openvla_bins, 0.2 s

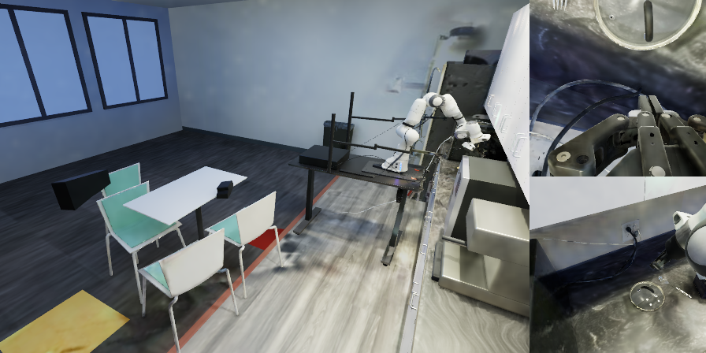R 1874 -167 2426, 53 80 28, 9 -38 92, 4. Camera 1048, 0 -91 -41

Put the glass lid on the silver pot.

123 143 137 130 118 125 130
